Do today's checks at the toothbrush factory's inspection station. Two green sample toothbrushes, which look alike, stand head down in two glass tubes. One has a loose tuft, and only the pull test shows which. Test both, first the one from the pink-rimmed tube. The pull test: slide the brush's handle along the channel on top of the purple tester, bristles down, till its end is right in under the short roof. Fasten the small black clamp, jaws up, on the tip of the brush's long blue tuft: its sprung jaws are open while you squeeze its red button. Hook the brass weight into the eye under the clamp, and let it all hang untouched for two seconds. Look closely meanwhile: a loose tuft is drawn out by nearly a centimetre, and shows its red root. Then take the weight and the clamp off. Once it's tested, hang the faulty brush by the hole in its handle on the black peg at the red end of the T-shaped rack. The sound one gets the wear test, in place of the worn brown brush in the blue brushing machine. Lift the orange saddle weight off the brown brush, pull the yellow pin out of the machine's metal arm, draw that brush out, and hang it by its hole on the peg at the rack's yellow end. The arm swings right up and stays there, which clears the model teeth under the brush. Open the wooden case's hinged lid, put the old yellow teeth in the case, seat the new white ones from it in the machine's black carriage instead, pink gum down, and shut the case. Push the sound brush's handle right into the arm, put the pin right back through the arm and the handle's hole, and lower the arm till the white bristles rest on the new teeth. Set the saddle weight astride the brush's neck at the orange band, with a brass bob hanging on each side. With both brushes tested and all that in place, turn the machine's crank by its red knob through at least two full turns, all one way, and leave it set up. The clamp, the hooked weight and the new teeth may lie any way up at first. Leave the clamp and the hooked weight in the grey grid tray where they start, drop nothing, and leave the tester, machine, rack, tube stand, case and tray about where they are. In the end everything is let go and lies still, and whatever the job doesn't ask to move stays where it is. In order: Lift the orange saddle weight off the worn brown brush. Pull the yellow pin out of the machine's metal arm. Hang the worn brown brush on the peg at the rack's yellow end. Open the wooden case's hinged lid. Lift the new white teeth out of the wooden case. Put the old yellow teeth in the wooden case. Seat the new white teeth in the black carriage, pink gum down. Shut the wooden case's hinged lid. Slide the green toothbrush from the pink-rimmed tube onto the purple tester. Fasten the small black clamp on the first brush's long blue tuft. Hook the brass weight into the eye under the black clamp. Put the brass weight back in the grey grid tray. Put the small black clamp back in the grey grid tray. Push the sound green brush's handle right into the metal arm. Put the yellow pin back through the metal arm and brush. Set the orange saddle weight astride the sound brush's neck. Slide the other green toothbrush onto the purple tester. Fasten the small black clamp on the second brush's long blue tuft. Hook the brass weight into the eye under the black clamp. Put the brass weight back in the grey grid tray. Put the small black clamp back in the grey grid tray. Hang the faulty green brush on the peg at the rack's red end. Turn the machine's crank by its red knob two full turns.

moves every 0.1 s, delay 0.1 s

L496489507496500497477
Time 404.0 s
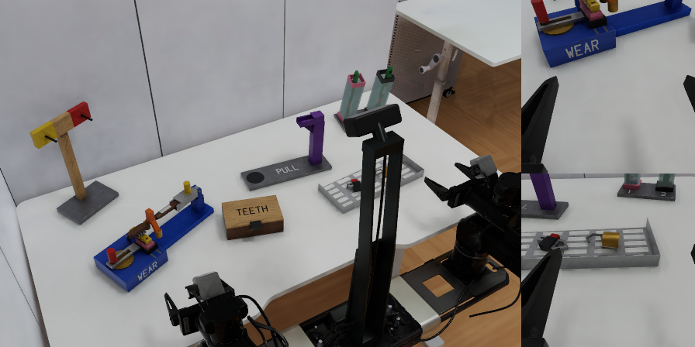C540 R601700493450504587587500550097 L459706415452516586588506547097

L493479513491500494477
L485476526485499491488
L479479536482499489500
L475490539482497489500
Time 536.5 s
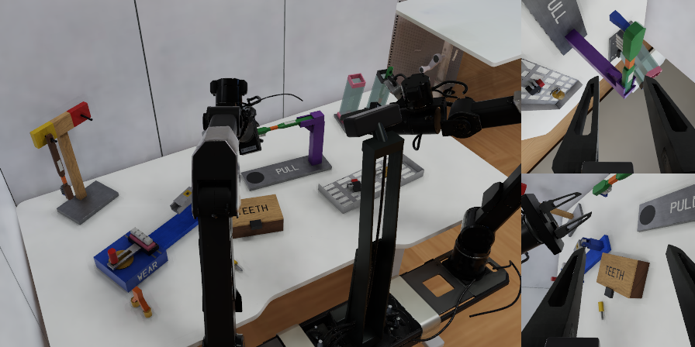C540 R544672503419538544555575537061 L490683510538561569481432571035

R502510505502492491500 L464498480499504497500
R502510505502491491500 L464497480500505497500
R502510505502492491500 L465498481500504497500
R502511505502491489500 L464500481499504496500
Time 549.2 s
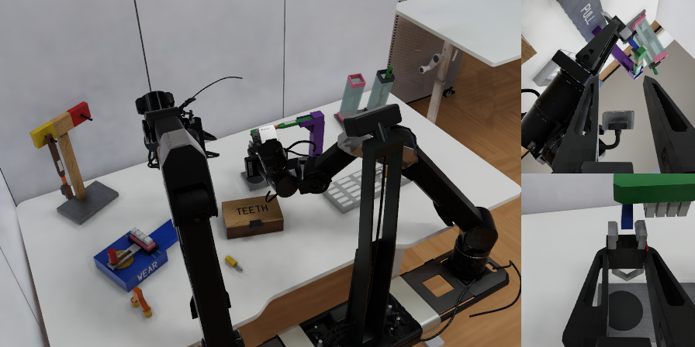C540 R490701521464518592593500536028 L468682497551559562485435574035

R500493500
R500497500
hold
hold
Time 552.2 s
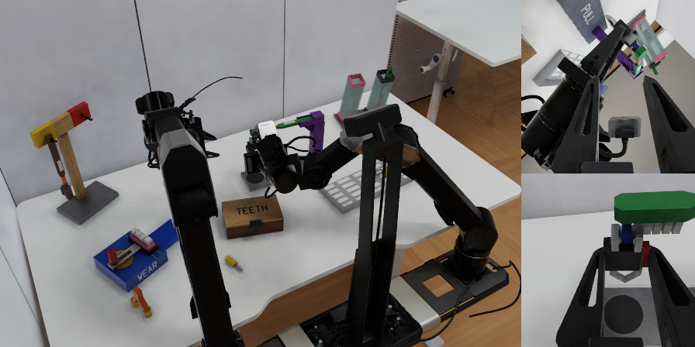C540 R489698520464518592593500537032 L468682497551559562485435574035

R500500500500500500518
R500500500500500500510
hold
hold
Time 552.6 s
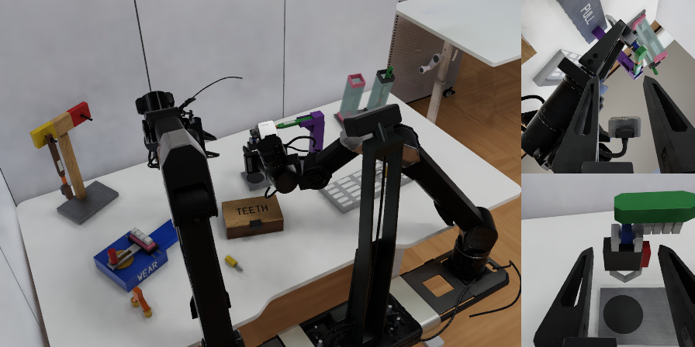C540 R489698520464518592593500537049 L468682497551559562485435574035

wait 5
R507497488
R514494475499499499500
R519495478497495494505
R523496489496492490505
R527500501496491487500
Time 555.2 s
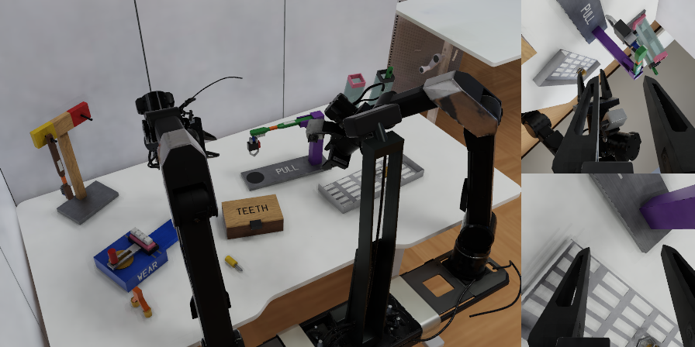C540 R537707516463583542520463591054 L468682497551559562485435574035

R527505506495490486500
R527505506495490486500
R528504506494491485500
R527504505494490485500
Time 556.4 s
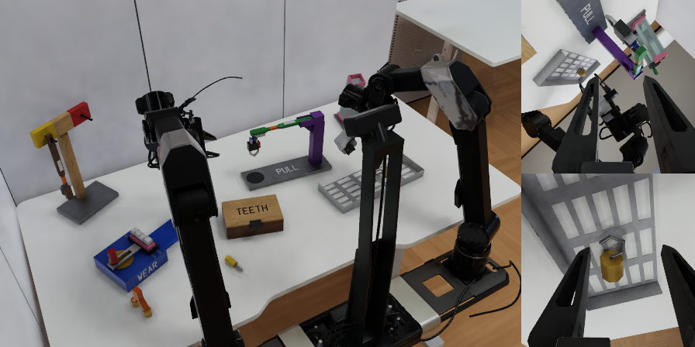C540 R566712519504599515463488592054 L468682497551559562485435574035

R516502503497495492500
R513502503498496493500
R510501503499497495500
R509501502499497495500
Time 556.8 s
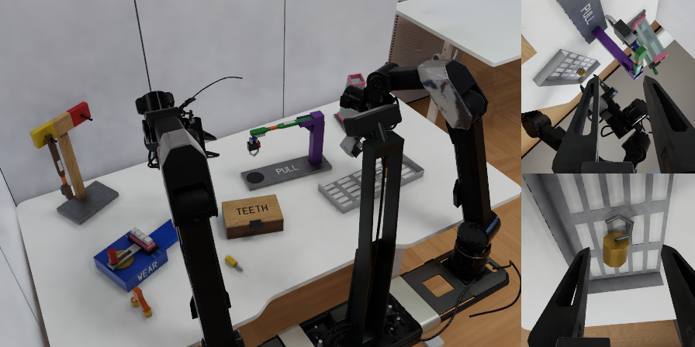C540 R570713520512599512457494590054 L468682497551559562485435574035

R509501502498497495500
R509502502498497495500
R509502502498498496500
R507501501499498497500
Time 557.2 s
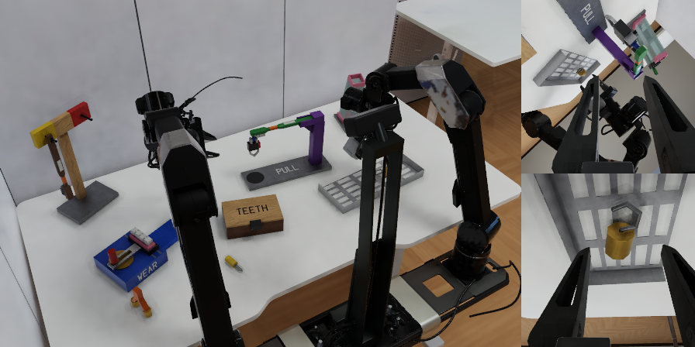C540 R573714520518598511452499588054 L468682497551559562485435574035

R504500501
R502500501
hold
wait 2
R507508503500500500488
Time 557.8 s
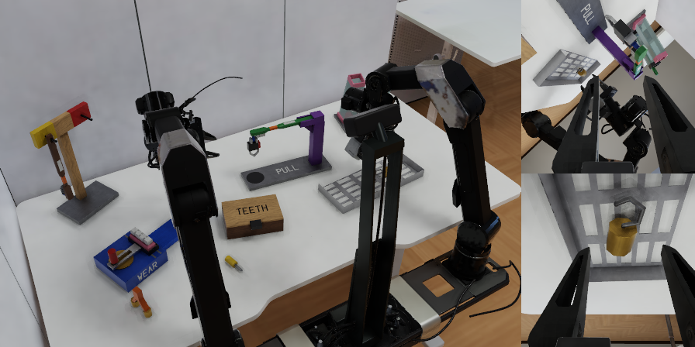C540 R574714521519598511451500587054 L468682497551559562485435574035

R511515505500499500488
R510513503500500500493
R508511502
R506511503
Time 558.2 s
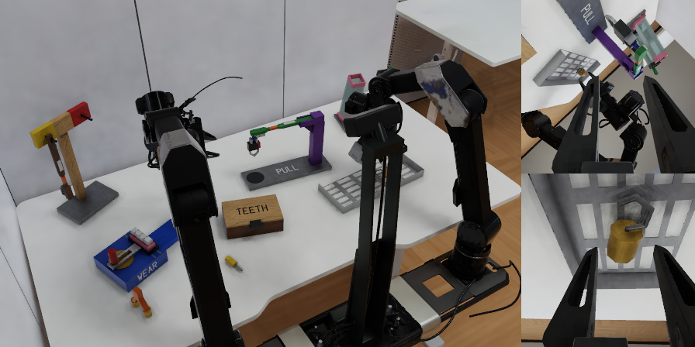C540 R577719522519598511450500587042 L468682497551559562485435574035

R506511503
R504507502
R502506501
R501507501
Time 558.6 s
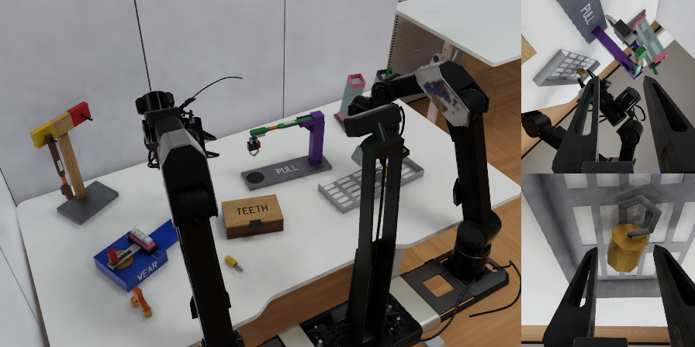C540 R579722523519598511450500587042 L468682497551559562485435574035

R501507501
R502507501
R502508501500499500500
R502506501
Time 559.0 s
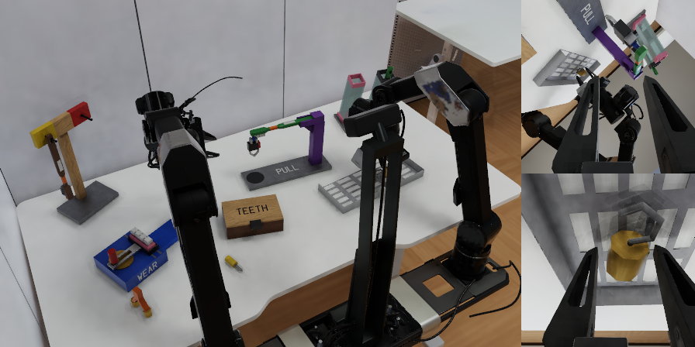C540 R579725523518598511450500586042 L468682497551559562485435574035

R501503501
hold
R500501501500500500473
R500501501500500500473
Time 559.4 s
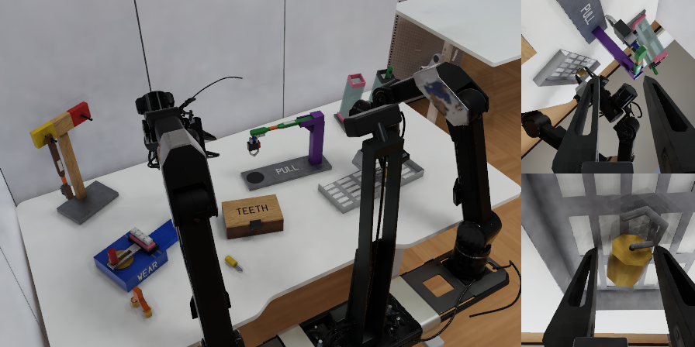C540 R580726523519598511450500586036 L468682497551559562485435574035

R500500500500500500485
R500500500500500500488
R500500500500500500488
R500500500500500500488
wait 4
R500488500
R499476501
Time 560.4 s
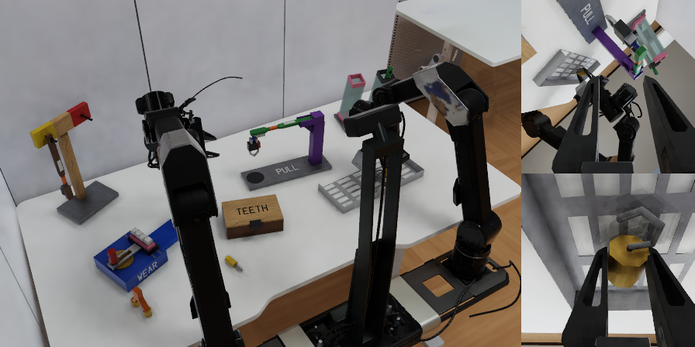C540 R580725523519598510450501586028 L468682497551559562485435574035

R498469502
R498467502
R499479501
R499490501
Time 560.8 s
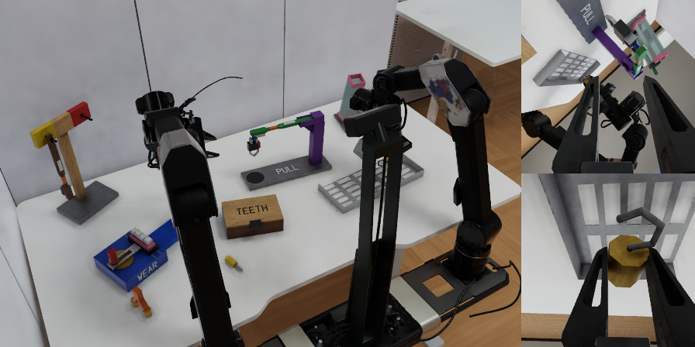C540 R580715523519598510450501586028 L468682497551559562485435574035

R500497500
R500498500
R500498500
R500498500
R500498500
R500498500
hold
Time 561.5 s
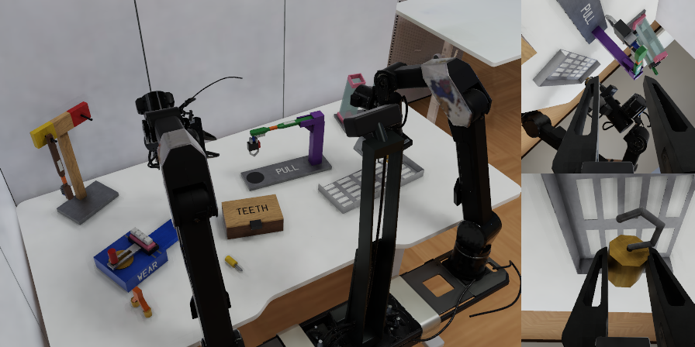C540 R580715523519598510450501586028 L468682497551559562485435574035

hold
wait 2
R500485493
R499471486
R490462483501501506490
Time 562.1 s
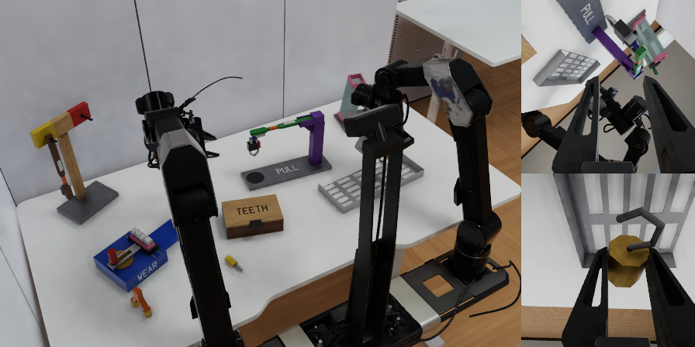C540 R580711522520598509450502586028 L468682497551559562485435574035

R482462483501502511490
R473478490501504516490
R467495497501504518490
R465504501500505518490
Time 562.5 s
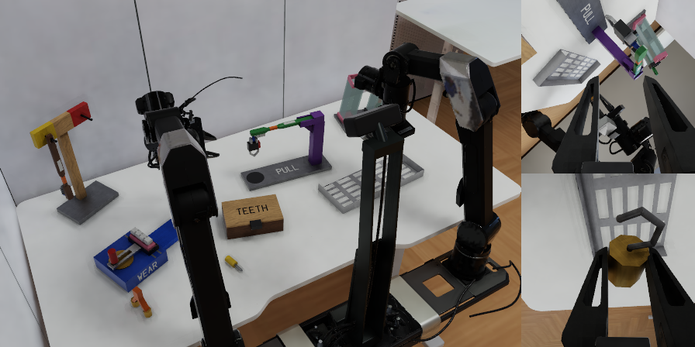C540 R571699517500599511455490589028 L468682497551559562485435574035

R466506500500505518490
R466505500500505518490
R467504499500504518490
R466505499500504518490
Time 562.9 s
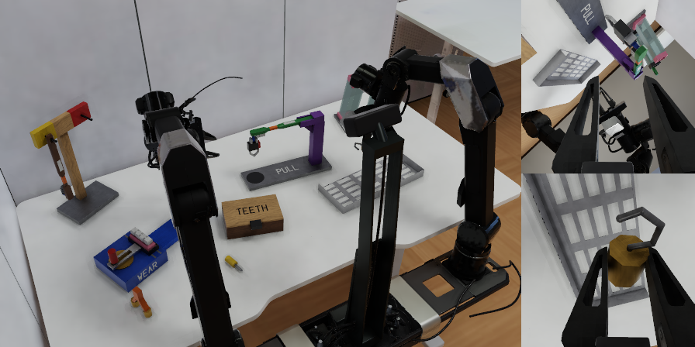C540 R559701517479597511464482592028 L468682497551559562485435574035

R466505498499505519490
R466504498499504519490
R467504499500504518490
R467504498500505518490
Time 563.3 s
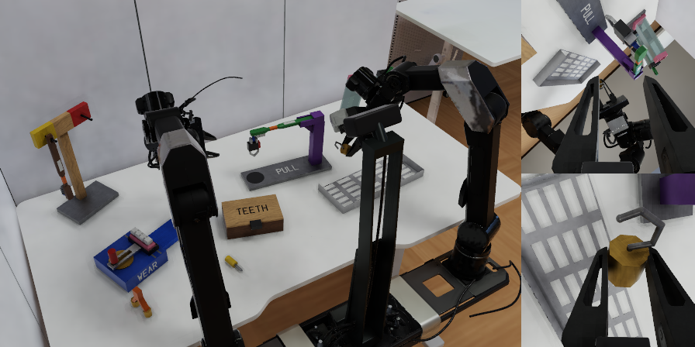C540 R544703518453587514479474594028 L468682497551559562485435574035

R466504497500504519490
R466505497499504518490
R466507498499504518490
R466507498499504518490
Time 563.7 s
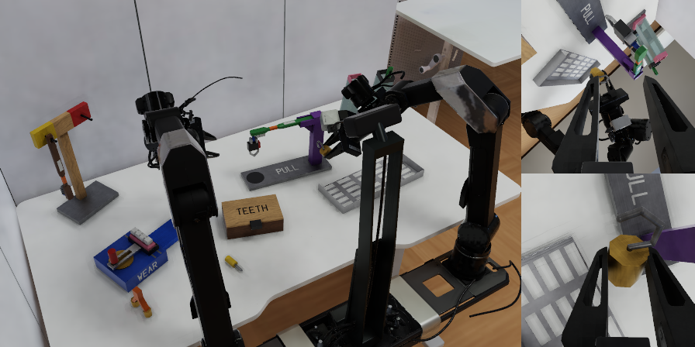C540 R533704518435574518492470595028 L468682497551559562485435574035

R466507497499503518490
R466507496499503518490
R466507497500504518490
R467507497500504518490
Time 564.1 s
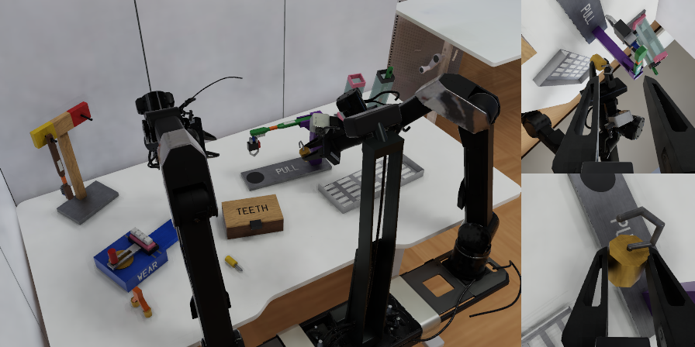C540 R518705519418552524509470595028 L468682497551559562485435574035

R467507497499504518490
R467507497499504517490
R467507497500504517490
R470508500500503515490
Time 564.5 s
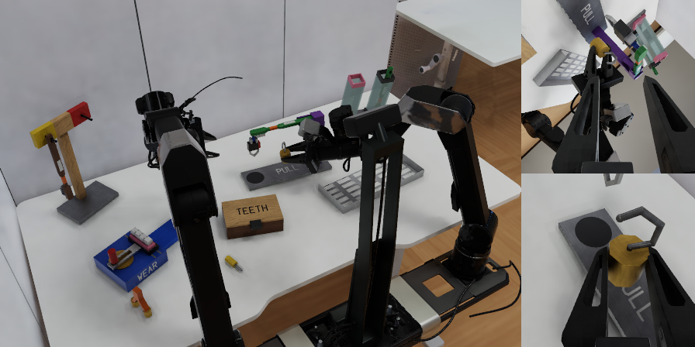C540 R507706520410533529521474594028 L468682497551559562485435574035

R473510504500502512490
R480511512500501507490
R486510515500500503490
R491507516
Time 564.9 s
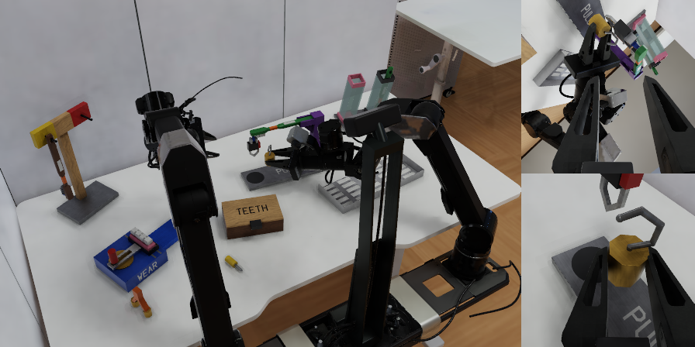C540 R497711523408521532527477593028 L468682497551559562485435574035

R494504514
R492502507
R490500502
R489499500
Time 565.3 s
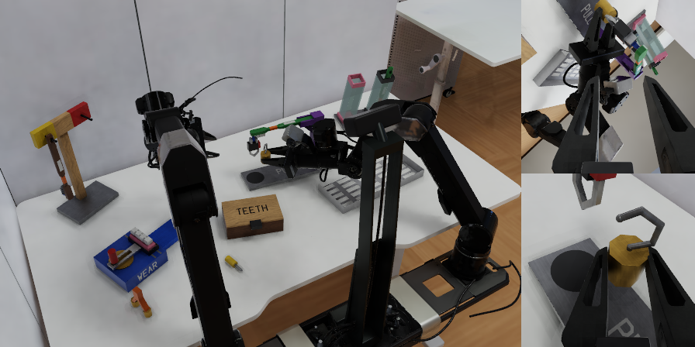C540 R495713527408521533528477593028 L468682497551559562485435574035

R490499498
R490499498
R490499498
R491499498
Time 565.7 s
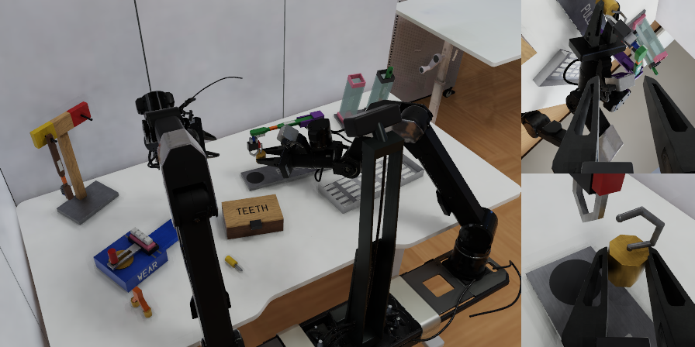C540 R492713528408521533528477593028 L468682497551559562485435574035

R494499498
R496499498
R498498498
R498498498
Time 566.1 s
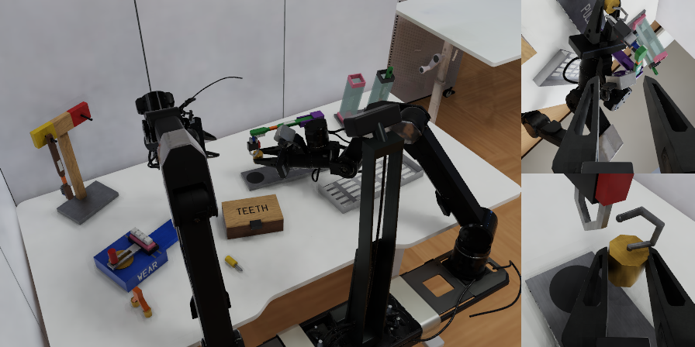C540 R490713528408521533528477593028 L468682497551559562485435574035

R498498498
R498498498
R498498498
hold
hold
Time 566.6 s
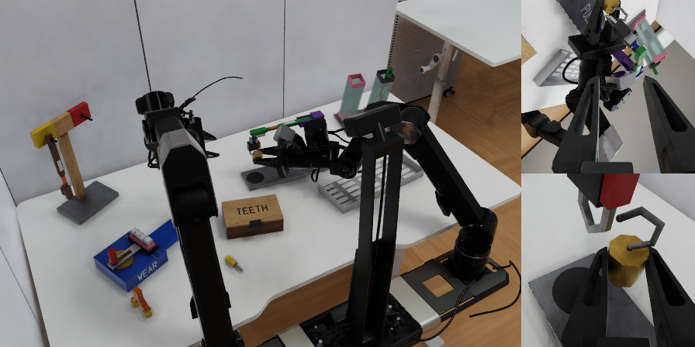C540 R490713527408520532527477593028 L468682497551559562485435574035

hold
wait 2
R500497498500499501490
R499494496
R499495496
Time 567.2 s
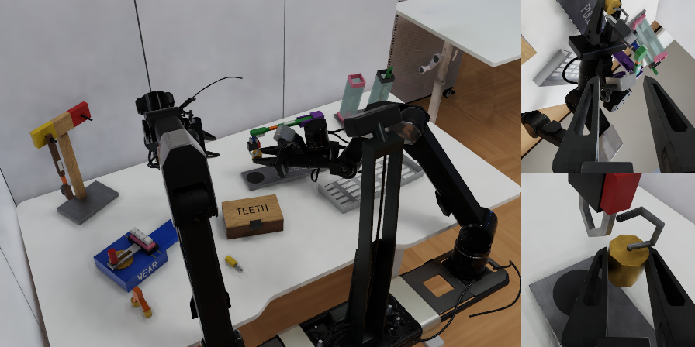C540 R490712527407519532528477593028 L468682497551559562485435574035

R500497497
R500500495499500501490
R499502492
R498505490497499500490
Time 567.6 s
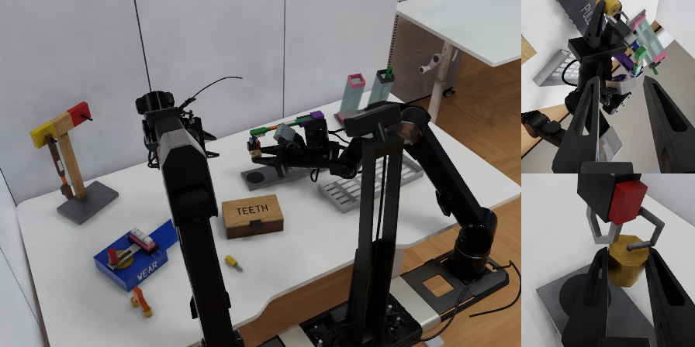C540 R489711525407518532528478593028 L468682497551559562485435574035

R498507490496499500490
R499506494
R499506494497500500490
R499505494496500500490
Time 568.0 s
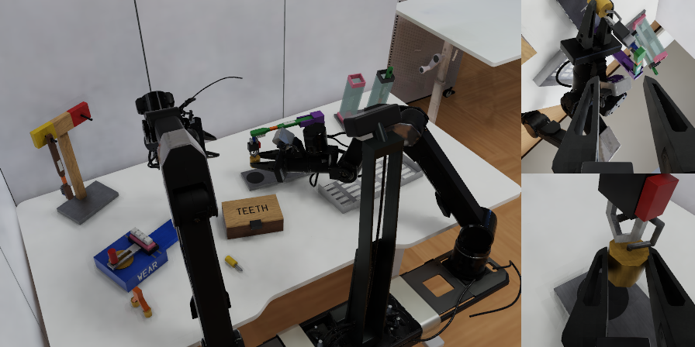C540 R488712522407519531528483595028 L468682497551559562485435574035

R499504494
R500505497
R501508499
R501507500
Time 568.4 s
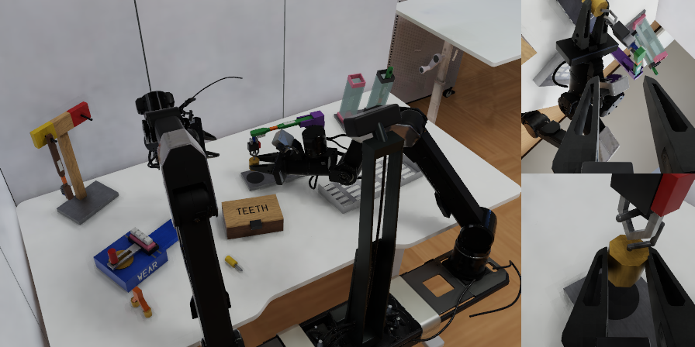C540 R488713521407519530527484595028 L468682497551559562485435574035

R501505500
hold
hold
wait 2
R501501500500500500522
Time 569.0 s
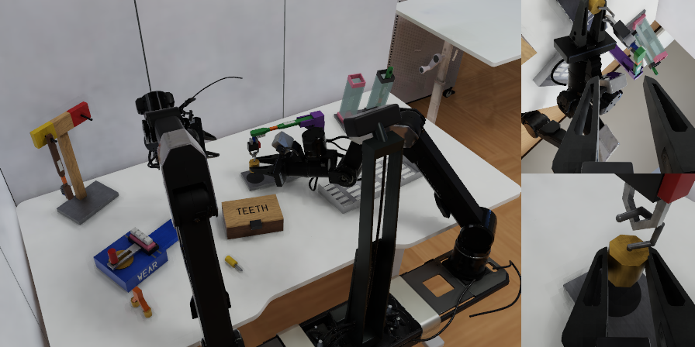C540 R488715521407519530527484595028 L468682497551559562485435574035

R501501500500500500522
R500502500499500499515
R500502500
hold
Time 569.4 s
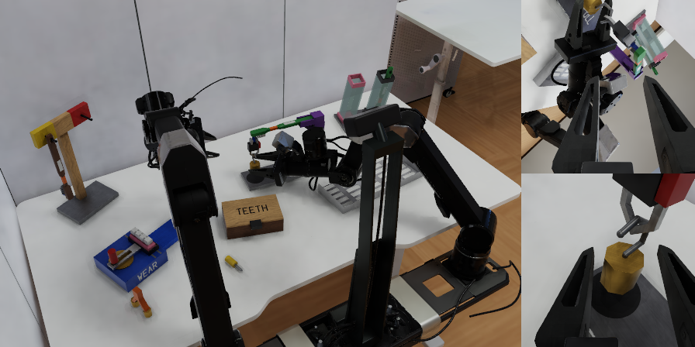C540 R488714521407519530527485595048 L468682497551559562485435574035

hold
hold
hold
hold
hold
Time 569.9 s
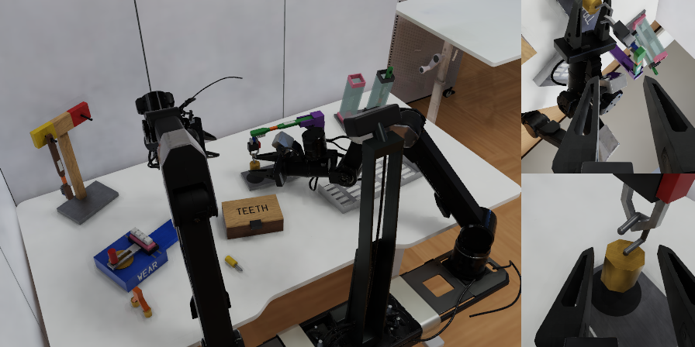C540 R488714521407520530527485595048 L468682497551559562485435574035

hold
R508498498
R514496497501500501500
R516495498
R510498500
R508499499
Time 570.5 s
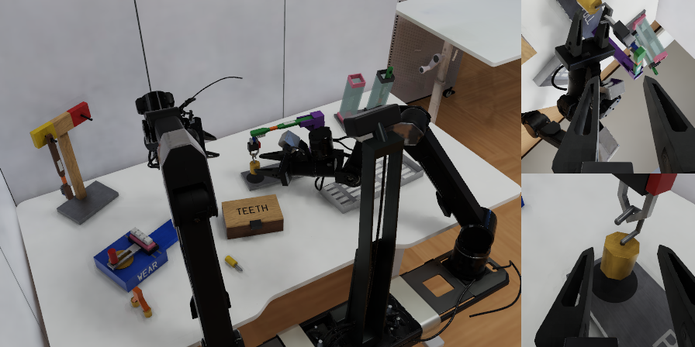C540 R492713520407518530528485595048 L468682497551559562485435574035

R508499498
R509499498
R509498498
R509499498
